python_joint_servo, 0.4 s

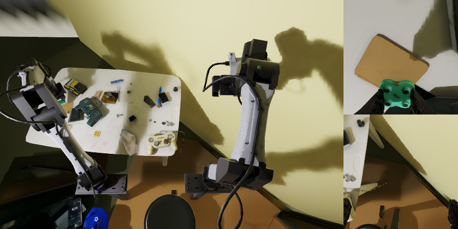R joints -12 77 99 -84 -7 -11, 278 -265 312, 47 3 -88, 1 -100 -3, 94. L joints 33 130 111 -65 0 -4, 386 485 62, 8 5 -100, 59 -80 1, 27. Camera -137 -45 862, 49 -3 -87, -1 -100 3
right.servo_j([-0.216, 1.349, 1.724, -1.469, -0.125, -0.192])
right.gripper.move(0.094)
left.servo_j([0.581, 2.268, 1.935, -1.143, 0.005, -0.062])
left.gripper.move(0.027)

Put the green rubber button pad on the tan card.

left.servo_j([0.599, 2.357, 2.016, -1.196, 0.010, -0.013])
left.gripper.move(0.023)
